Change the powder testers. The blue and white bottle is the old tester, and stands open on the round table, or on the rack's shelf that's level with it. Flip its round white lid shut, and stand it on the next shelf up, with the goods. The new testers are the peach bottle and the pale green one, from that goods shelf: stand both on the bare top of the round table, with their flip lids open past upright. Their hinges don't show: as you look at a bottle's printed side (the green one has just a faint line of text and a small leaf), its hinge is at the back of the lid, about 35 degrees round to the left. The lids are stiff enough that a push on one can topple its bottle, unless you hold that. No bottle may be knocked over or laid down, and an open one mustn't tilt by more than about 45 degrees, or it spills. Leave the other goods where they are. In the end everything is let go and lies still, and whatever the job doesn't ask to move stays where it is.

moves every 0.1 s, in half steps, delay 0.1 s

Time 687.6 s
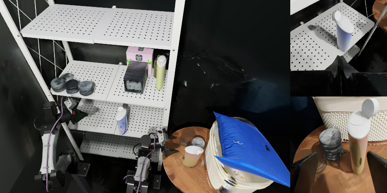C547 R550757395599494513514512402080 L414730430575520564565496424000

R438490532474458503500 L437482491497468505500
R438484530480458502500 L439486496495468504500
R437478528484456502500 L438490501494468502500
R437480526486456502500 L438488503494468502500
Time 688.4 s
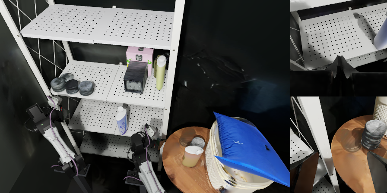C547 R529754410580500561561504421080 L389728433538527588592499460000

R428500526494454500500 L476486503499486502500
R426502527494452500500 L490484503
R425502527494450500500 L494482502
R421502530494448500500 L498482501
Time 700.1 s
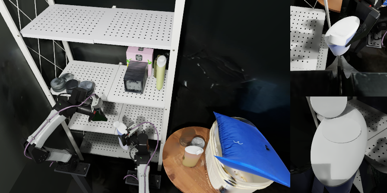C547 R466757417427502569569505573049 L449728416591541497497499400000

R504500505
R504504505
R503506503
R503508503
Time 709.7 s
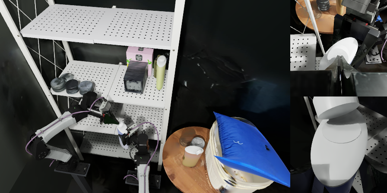C547 R467756418428501570570504572049 L466734414595523478478499402000

L510500507
L506500507
L502500506
hold
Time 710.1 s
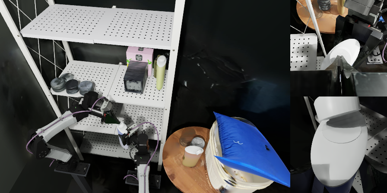C547 R467756418428501570570504572049 L467734415595525480479499402000

hold
hold
hold
L509500495502500508500
L519502493502500516500
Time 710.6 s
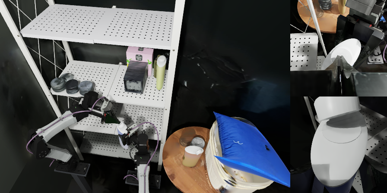C547 R467756418428501570570504572049 L467734415595525480480499402000

L525510491504500522500
L521524492505500526500
L513536494505498524500
L507542496504498522500
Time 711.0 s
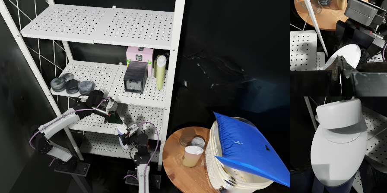C547 R467756418428501569569504572049 L472734414592534480479499402000

L501540498502498516500
L498538501501498510500
L495532504500498508500
L494532502500498508500
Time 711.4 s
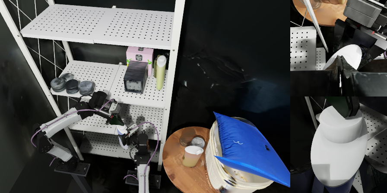C547 R467756418428501569569504572049 L473736413590538480479500402000

L494512502500498508500
L494492502498498507500
L490472503498498507500
L487454504
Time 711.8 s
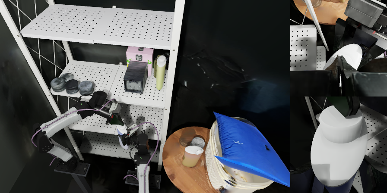C547 R467756418428501569569504572049 L473736414589541481480499402000

L467458501501496502500
L448476500501492502500
L428490502499486502500
L421484499500484500500
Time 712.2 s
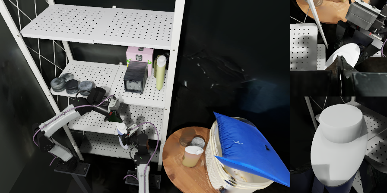C547 R467756418428501569569504572049 L468730415589543484484498401000

L428484493501488498500
L440494492499490498500
L450504493498494501500
L459508493498496501500
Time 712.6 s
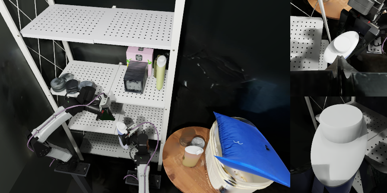C547 R467756418428501569569504572049 L460727416591542492491500400000

L464504489498498499500
L467500486499498498500
L471498485
L473498485499500496500
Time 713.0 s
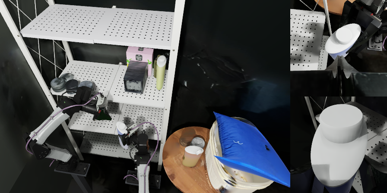C547 R467756418428501569569504572049 L455727416590543496496499400000

L474498489
L476498488
L481498485
L487498483498504494500
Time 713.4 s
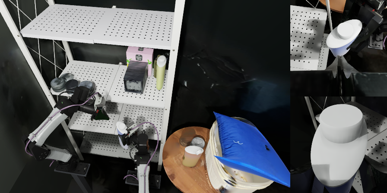C547 R467756418428501569569504572049 L452727417590544498499499400000

L491496482500506494500
L493496483500504494500
L494498485500504494500
L494498485498504494500
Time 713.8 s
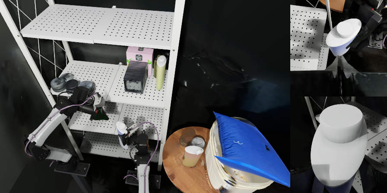C547 R467756418428501569569504572049 L451727416590544498498499400000

L497496488500504494500
L500494494
hold
L503498503
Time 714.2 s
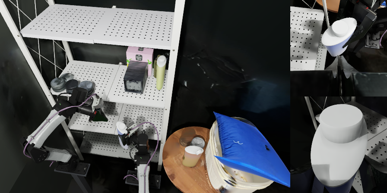C547 R467756418428501569569504572049 L450727414591542496497498400000

L502496506
L502496506
L504496505
L503496503
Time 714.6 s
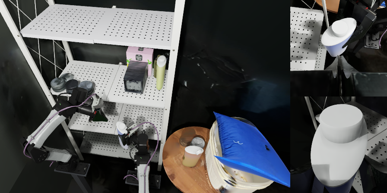C547 R467756418428501569569504572049 L450727414591542496497498400000

hold
hold
hold
R498472501499502498490 L485500504500490500500
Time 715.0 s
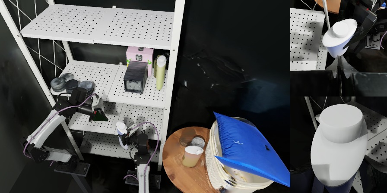C547 R467756418428501569569504572049 L451726415591541496497499400000

R495442504499506498490 L468500511502482499500
R495442504499506498490 L466500512502482499500
R498440509498510499490 L462500513500476500500
R504452513489514499490 L458504514498474501500
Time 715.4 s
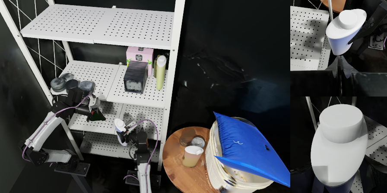C547 R465743417428496569569500572049 L446725416592539503503502400000

R503448518485514498490 L451510518496468501500
R504464515487512497490 L463508517496474501500
R506462515489514497490 L463508515496472501500
R504460513489514497490 L457508518494470502500
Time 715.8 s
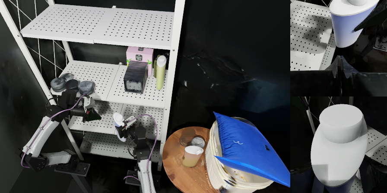C547 R465733418430497572572501570049 L441725417592537514514503401000

R500444515488514495490 L448510523496464501500
R502452514491514496490 L457508516496472501500
R506452515493516496490 L458510512494472502500
R507454517491518496490 L454512515492470502500
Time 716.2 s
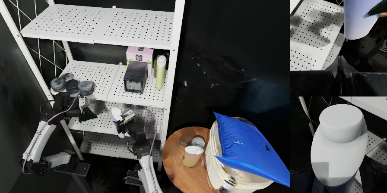C547 R464721418433497575575502567049 L433724420589535528529505404000

R503442520490518494490 L448516515490466501500
R503454520493516496490 L458518507488474501500
R506452521493516496490 L457518504488474501500
R506452521492518494490 L457518502487474499500
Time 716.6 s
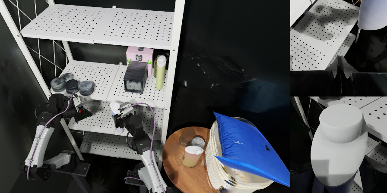C547 R463710419437498577577503563049 L427724423585533542542507409000

R500438523492518494490 L449520504487472497500
R502452520495514495490 L462520498487480497500
R504454522495518495490 L465518495487482497500
R505454524492520494490 L465518493489482497500
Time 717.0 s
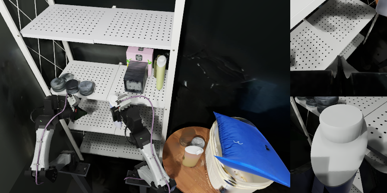C547 R463697421442499581581503558049 L419724426577532555556506418000

R497438526492520494490 L456516498491476496500
R501452527495518495490 L467516493491482496500
R504458530495520495490 L471516492491484496500
R501464533492520494490 L467516495490482494500
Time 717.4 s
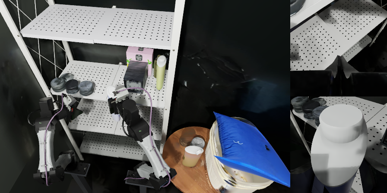C547 R462686424446499584584503554049 L412724428569531565567506426000

R495446533494520493490 L458516497490478494500
R497454526497516497490 L471516494490484494500
R492474544495516495490 L475514492492486494500
R484492561492514494490 L472512495492484494500
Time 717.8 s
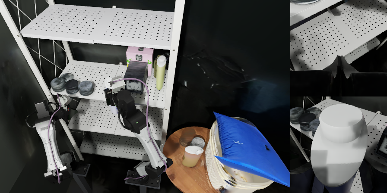C547 R460675428452499588588504548049 L404724429560530574577506436000

R471492581492512492490 L460512499493476491500
R475500565494508493490 L474512497492484492500
R472518570492506494490 L478510496493486491500
R473520568495504495490 L475512499493484490500
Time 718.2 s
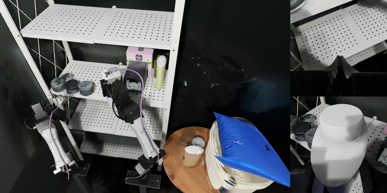C547 R456672438456502590590503544049 L397724431550529582584506447000

R468510579 L461512503493476490500
R469508567 L473514501492482488500
R462504571 L474512503493482490500
R458494574505494503490 L468510505495480489500
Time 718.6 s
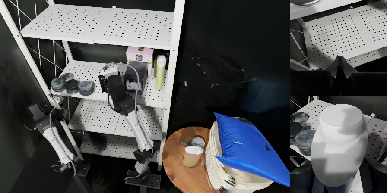C547 R453676448460508591592502540049 L391725432540528587590505457000

R455484583508496506490 L457506510497474488500
R461484569510496506490 L463504508497478490500
R460496563507494504490 L481502505498488492500
R466500557507494504490 L492500502498494494500
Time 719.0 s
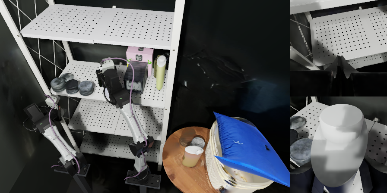C547 R448678459460508591592502540049 L385726433531528591594503467000

R470496556510496506490 L498504501496496495500
R471496554510496506490 L498504499496496495500
R473494545510496506490 L499506498496496493500
R476492540510496506490 L499506498496496495500
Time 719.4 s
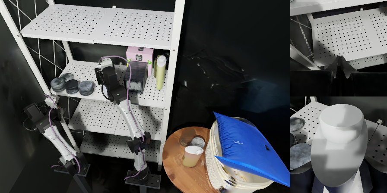C547 R444681467459509591591502541049 L385725433531527591595503467000

R481494528510496506490 L499506498496496495500
R487500520507498504490
R488506516507498504490
R489514513505498503490
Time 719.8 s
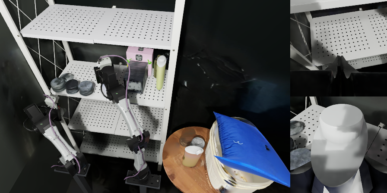C547 R443681469459506591591503541049 L385726433531527591595500468000

R494516508
R498520501
R500520500
R498518501
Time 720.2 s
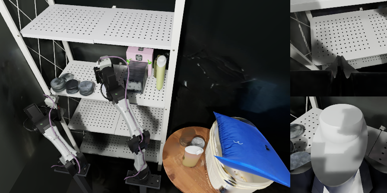C547 R442681470459503591591503541049 L385726433530528591595500469000

R498518501
R498518501
R499520502
R498518501
R498518501
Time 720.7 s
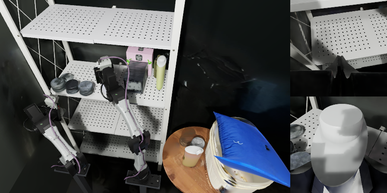C547 R442681470459502591591503541049 L385726433530528591595500469000

R497518503
R497518503
R497518503
R497518503
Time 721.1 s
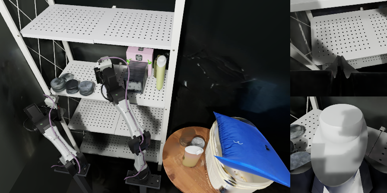C547 R442681470458502591591503542049 L385726433530528591595500469000

R497516503
R497516503
R497516503
R497516503
R497516503
R497516503
R497516503
R497516503
R497514503
R499514502
R499514502
R499514502
R499514502
R499514502
R499514502
R499514502
R499512502
R499512502
R499512502
R499512502497500497523
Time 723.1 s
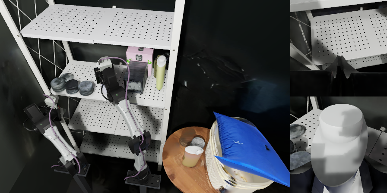C547 R442681470458502591591503542049 L385726433530528591595500469000

R499512502497500497523
R499512502498500499521
R501490502
R502470499510500506500
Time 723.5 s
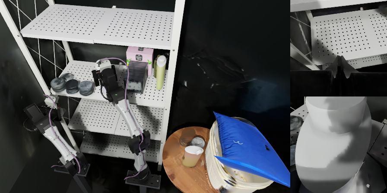C547 R442688470458509590591502542071 L385726433530528591595500469000

R503462497512500507500
R503464497512500507500
R515462471510500507500
R528462444510500506500
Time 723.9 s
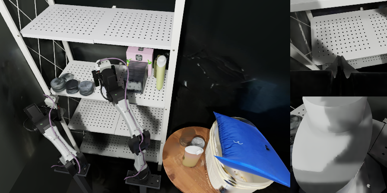C547 R442688471458509590591502542071 L385726433530528591595500469000

R539466416508500506500
R549458399510502506500
R549458399510502506500
R551468407507508504500
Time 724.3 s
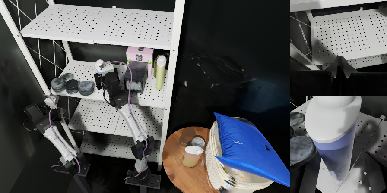C547 R446685461457506590590502543071 L385726433530528591595500469000

R558488417502514501500
R562502425498520499500
R577510435495532497509
R590512442495544497509
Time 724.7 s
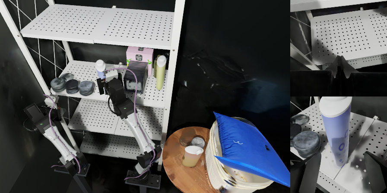C547 R453680448460501592592503540073 L385726433530528591595500469000

R577514462495538497506
R583516469495544495500
R591518468495550495500
R599520460493554496500
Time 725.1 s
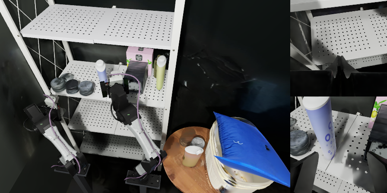C547 R464679442478500598598503522080 L385726433530528591595500469000

R612516454495560495500
R620512452495562497500
R621514452495564495500
R623518466495560495500
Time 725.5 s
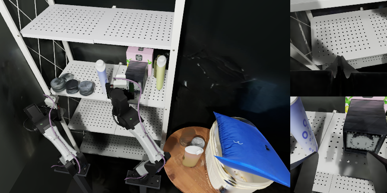C547 R478678436503499600600504497080 L385726433530528591595500469000

R625520478492556494500
R606520487492544494500
R597518504492532494500
R586516519493520496500
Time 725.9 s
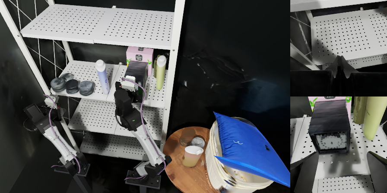C547 R494679435528499596596504473080 L385726433530528591595500469000

R582516533491512496500
R560516545491500496500
R543516558489490499500
R533510559492484500500
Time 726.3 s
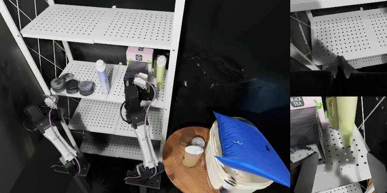C547 R509679439539500592592503461080 L385726433530528591595500469000

R513510548492484500500
R504508538494482502500
R503500526499486502500
R515490517501490502500
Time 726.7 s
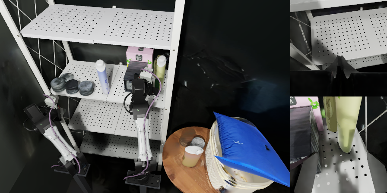C547 R515683449536505593593501464080 L385726433530528591595500469000

R513490517501492502500
R507492519501494502500
R504494515
R505494511
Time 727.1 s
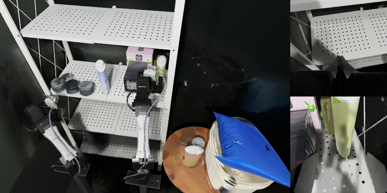C547 R518682453534506594594501466080 L385726433530528591595500469000

R508490508
R510488507
R508486508
R504486505
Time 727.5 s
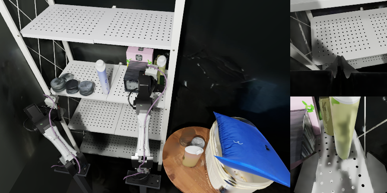C547 R520683455534507594594501466080 L385726433530528591595500469000

R500484500
R499484496
R499482496
R499482496
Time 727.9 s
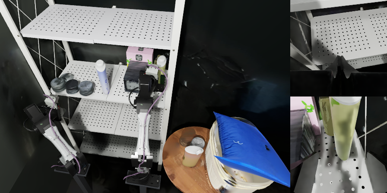C547 R520684456533508594594501467080 L385726433530528591595500469000

R501482496
R501486496
R500494500
hold
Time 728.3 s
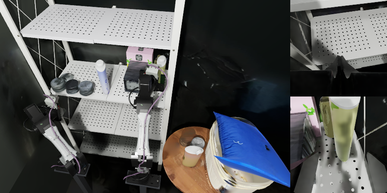C547 R520682455533506594594501467080 L385726433530528591595500469000

hold
R509498525
R518498549
R527500574
R526504586
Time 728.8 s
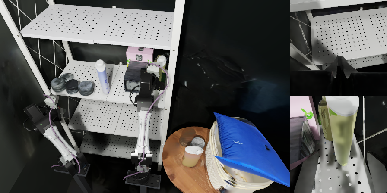C547 R523681461534506594594502466080 L385726433530528591595500469000

R520502571
R517498560
R513492548
R512488544
